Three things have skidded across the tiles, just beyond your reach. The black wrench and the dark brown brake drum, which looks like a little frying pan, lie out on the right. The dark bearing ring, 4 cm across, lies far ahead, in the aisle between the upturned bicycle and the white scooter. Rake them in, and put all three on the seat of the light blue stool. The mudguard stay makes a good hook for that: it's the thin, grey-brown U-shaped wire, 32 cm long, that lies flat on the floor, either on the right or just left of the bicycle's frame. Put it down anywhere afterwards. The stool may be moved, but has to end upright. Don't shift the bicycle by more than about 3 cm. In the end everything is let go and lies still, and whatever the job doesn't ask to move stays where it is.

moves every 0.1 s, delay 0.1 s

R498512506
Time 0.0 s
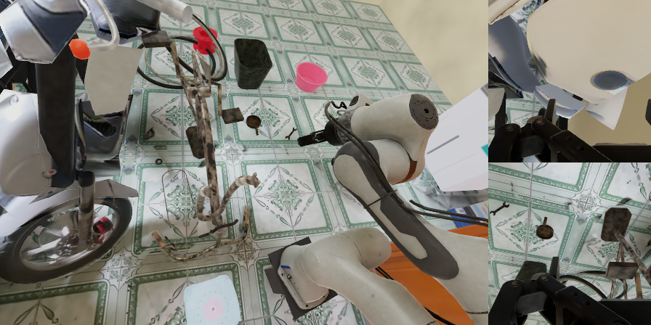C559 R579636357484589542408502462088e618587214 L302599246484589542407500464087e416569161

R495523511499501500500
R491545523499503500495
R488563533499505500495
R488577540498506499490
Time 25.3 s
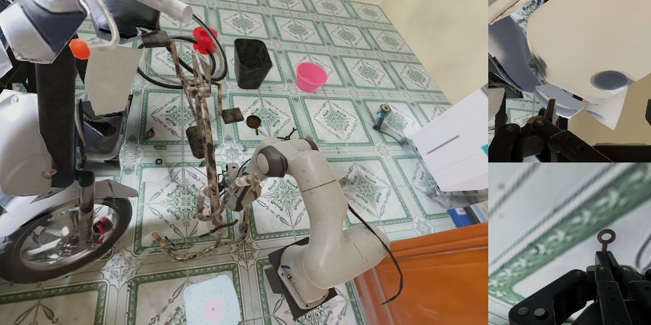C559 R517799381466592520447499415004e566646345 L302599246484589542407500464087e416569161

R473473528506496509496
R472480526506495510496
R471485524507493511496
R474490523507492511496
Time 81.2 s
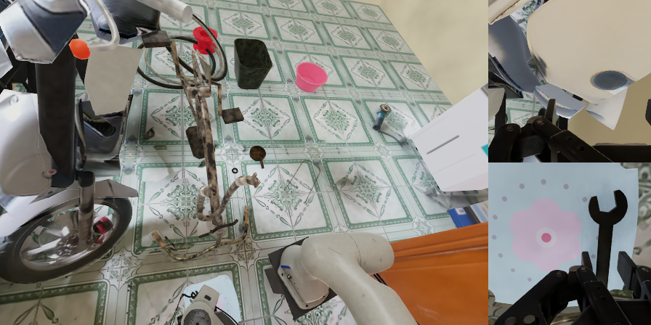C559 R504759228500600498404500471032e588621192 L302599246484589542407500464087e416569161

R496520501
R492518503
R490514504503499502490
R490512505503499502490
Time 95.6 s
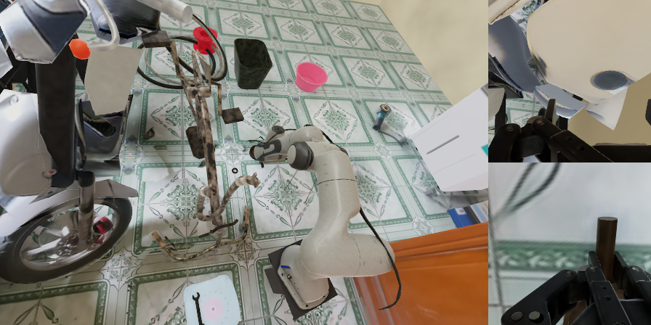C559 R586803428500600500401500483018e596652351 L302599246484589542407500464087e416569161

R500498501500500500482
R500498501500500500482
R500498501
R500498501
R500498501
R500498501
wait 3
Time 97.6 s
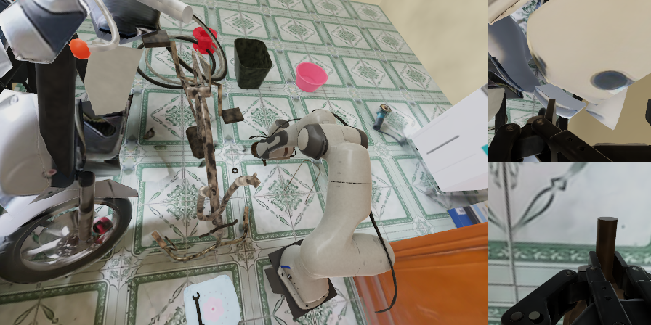C559 R582775414500600499402500483018e593619346 L302599246484589542407500464087e416569161

R490418421500498498490
R490418425
R490416431
R491414436502498499490
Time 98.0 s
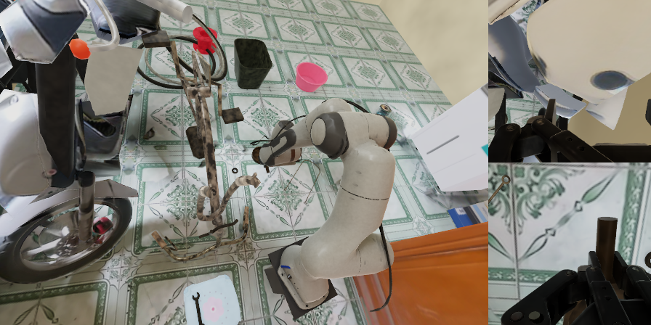C559 R579754391502600495402501482018e591593333 L302599246484589542407500464087e416569161

R491413440502498499490
R491412442502498499490
R490411442
R490410443
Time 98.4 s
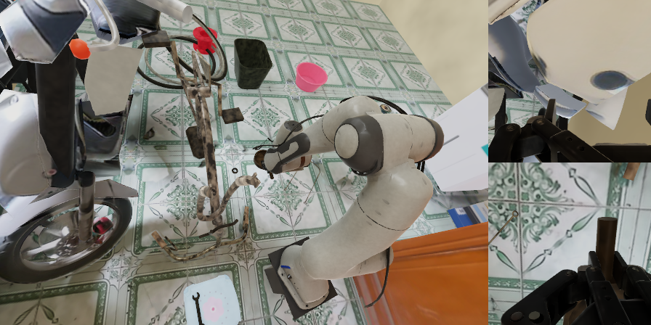C559 R577731372503600495402502481018e591574310 L302599246484589542407500464087e416569161

R489409444502498499490
R489409444502498499490
R488410444503497500490
R487411445504497501490
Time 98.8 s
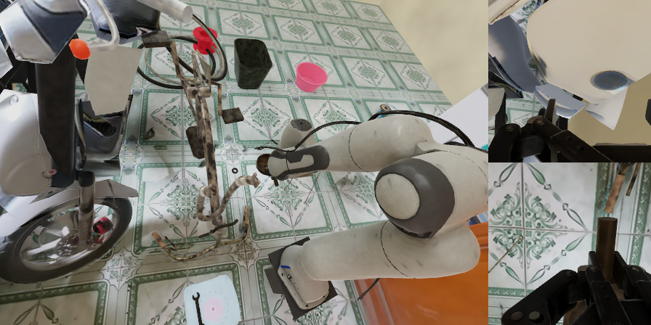C559 R574709353505600492402503482018e595564277 L302599246484589542407500464087e416569161

R486414443505496501490
R484416442506496501490
R482420439507497501490
R480424437508498501490
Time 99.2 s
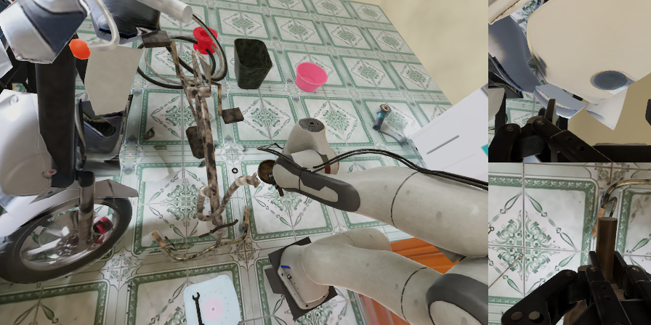C559 R570688332505599489402503480018e605569241 L302599246484589542407500464087e416569161

R477431433509498501490
R475437431509499501490
R471447428509499501490
R469455426509499501490
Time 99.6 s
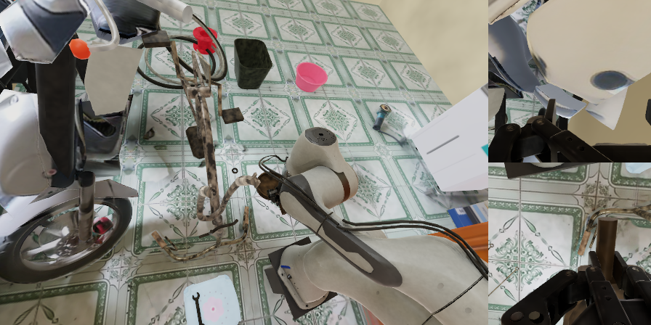C559 R563673308505599489402503478018e622588216 L302599246484589542407500464087e416569161

R464470425509499501490
R461482425509500501490
R457500428508500500490
R455513431507500500490
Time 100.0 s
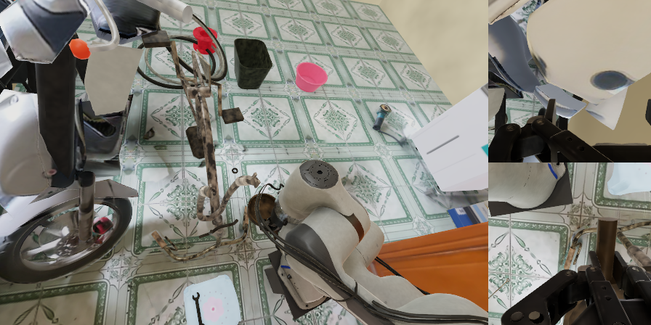C559 R553670283505600493403503478018e638605209 L302599246484589542407500464087e416569161

R455529436506499500490
R455539439505499499490
R455550445505498500490e494481507
R456558445503497500490e481469505
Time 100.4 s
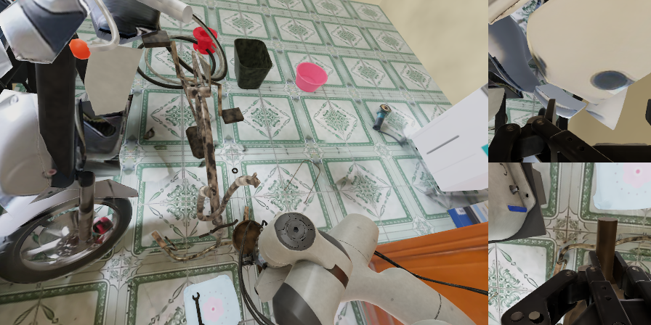C559 R543683264505600496402504479018e644610211 L302599246484589542407500464087e416569161

R461565444502496500490
R466570442501496499490
R473575437500495499490
R478578431499494500490
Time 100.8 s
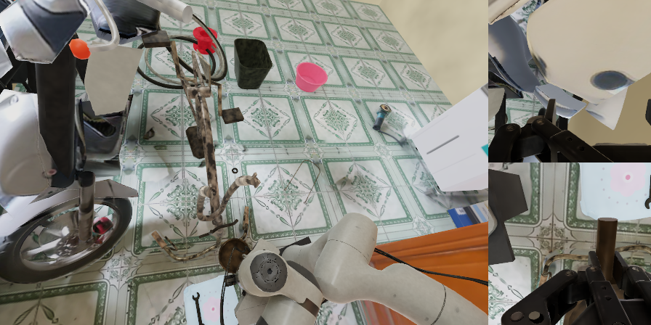C559 R535704254503600501402503479018e641607210 L302599246484589542407500464087e416569161

R483581427498493500490
R487583425497493500490
R491585425496494500490
R494586424496493500490
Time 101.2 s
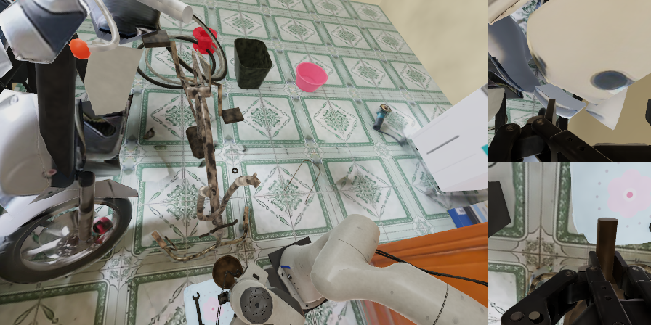C559 R534729242500600504403501477018e632606206 L302599246484589542407500464087e416569161

R495581431495493500490
R496575437495493501490
R493559448496493501490
R492547457497493501490
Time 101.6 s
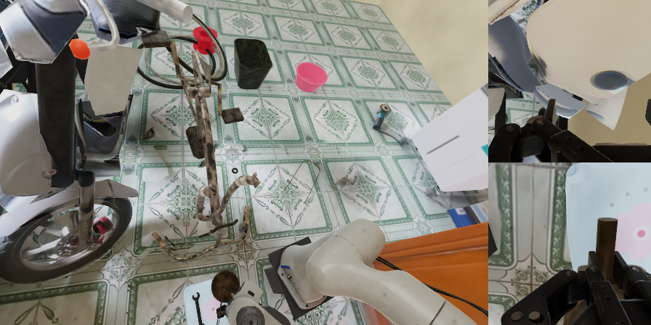C559 R535750233500600503403501477018e624614198 L302599246484589542407500464087e416569161

R492531461497493501490
R493519461496493501490e488504495
R495512460495494500490e489496498
R496509459494494500490
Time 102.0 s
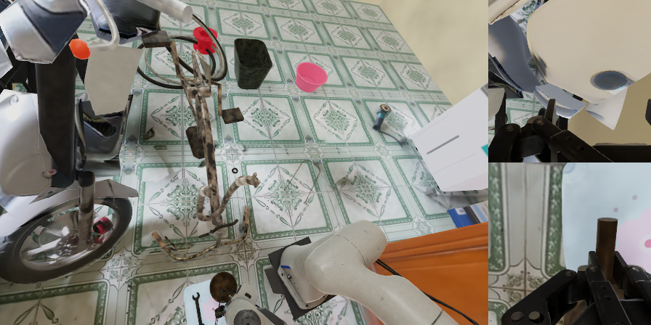C559 R534756233499600506403500476018e623621195 L302599246484589542407500464087e416569161

R497507458493494499490
R497507459494494499490
R499506463494495499490
R501504472496497499490
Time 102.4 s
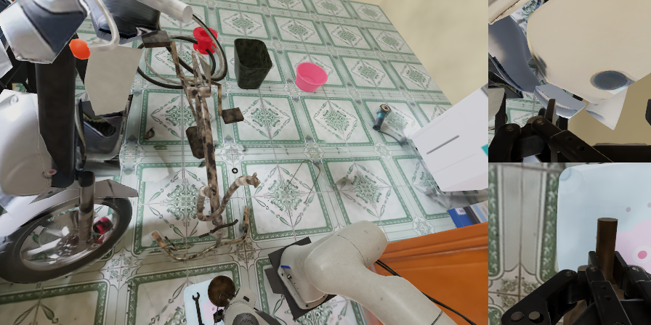C559 R533757227499600503404500472019e622621195 L302599246484589542407500464087e416569161

R502501483497498499490
R503499492
R503498499
R502498502
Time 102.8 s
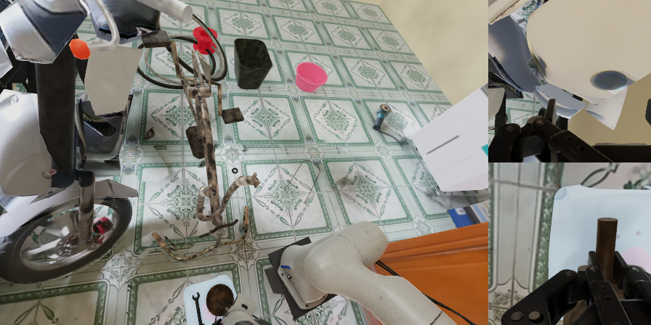C559 R533758222499600500404499470019e620619195 L302599246484589542407500464087e416569161

R502499504
R502499504
R502499504
R502499502
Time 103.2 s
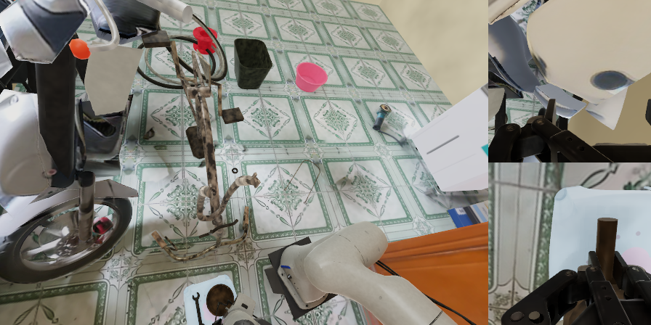C559 R533758223499600500404499471019e620618195 L302599246484589542407500464087e416569161

R502499501
hold
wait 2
R501504500
R501509500
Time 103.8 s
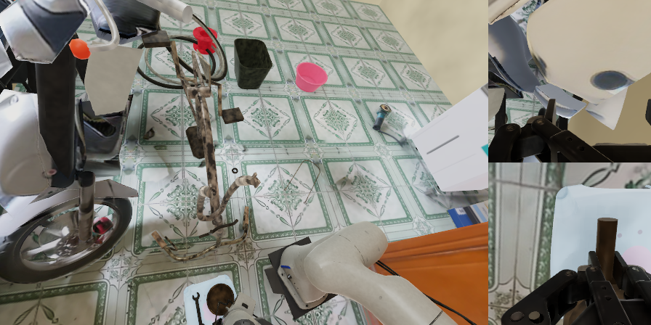C559 R533758223500600500404500470019e620619195 L302599246484589542407500464087e416569161

R500515500
R498521500
R494521499
R490520500
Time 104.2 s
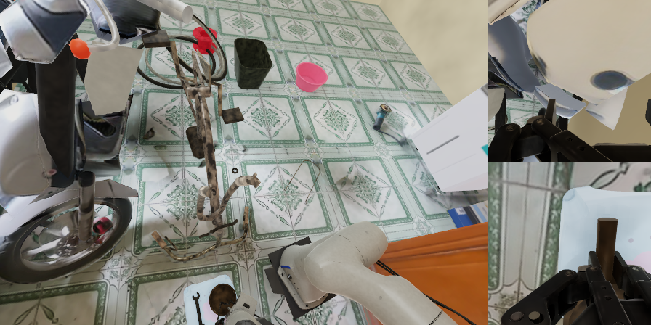C559 R536761223502600500405502470019e620619195 L302599246484589542407500464087e416569161

R487517501500501503490
R487514501500501503490
R487512501500501503490
R488510501
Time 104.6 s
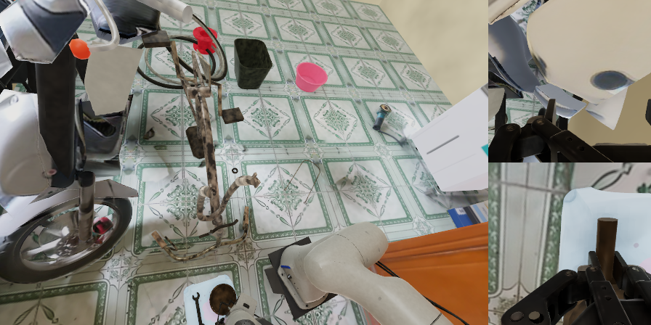C559 R536763223502600501405502470019e620621194 L302599246484589542407500464087e416569161

R488509501499501503514
R488508501499501502513
R489508501500501502513
R491508501500501501505
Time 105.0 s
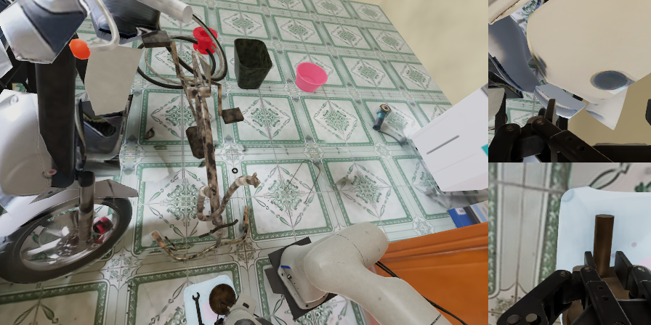C559 R535763223500600500404500471031e619623194 L302599246484589542407500464087e416569161

R494507500
R498505500
R500503499
hold
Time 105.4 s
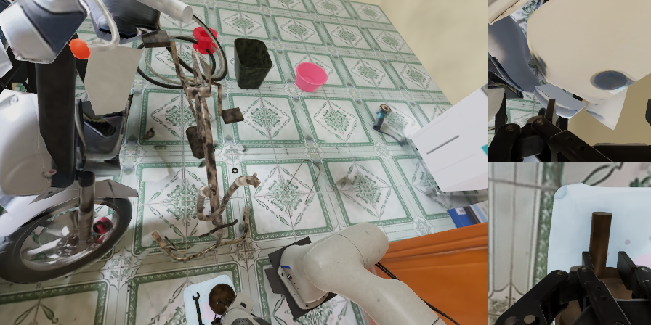C559 R533765223499600501404499471031e618625193 L302599246484589542407500464087e416569161

R502499499
R502499499
R502498499
R502498499
R502498499
R502498499
R502498499
R502498499
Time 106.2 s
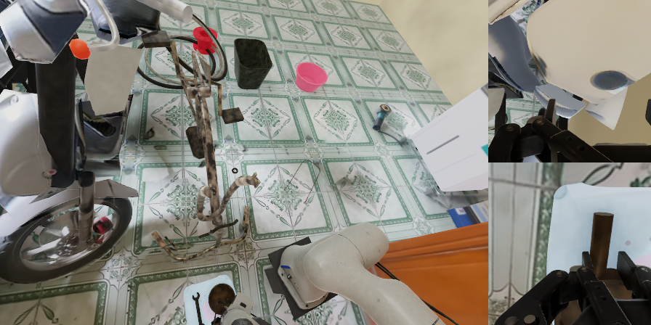C559 R533766223499600501404500471031e618626193 L302599246484589542407500464087e416569161

R501498499
R501498500
R501498500
R501499500
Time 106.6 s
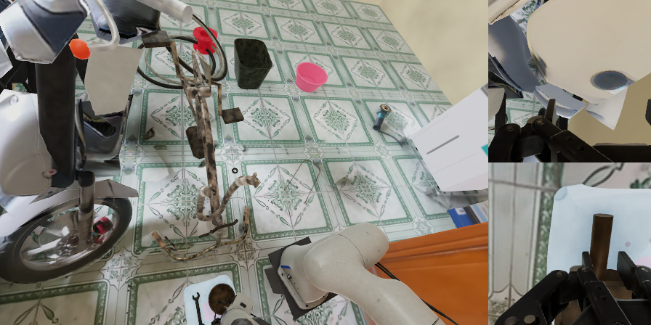C559 R533765223500600500404500471031e619625193 L302599246484589542407500464087e416569161

R502499500
R502499500
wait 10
R499483502
R499467503
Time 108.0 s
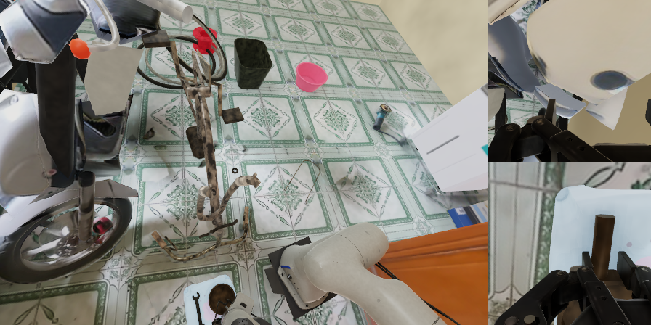C559 R533765223500600500404500471031e619623194 L302599246484589542407500464087e416569161

R498443511500499499500
R500426518
R502418527499499497500
R504417533498499495500
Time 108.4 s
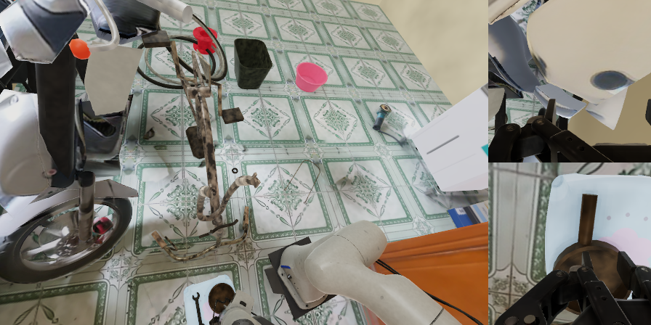C559 R529745228498600503405499469031e622613199 L302599246484589542407500464087e416569161

R507420537498499494500
R507423539498498494500
R508425540498498495500
R507425541499497496500
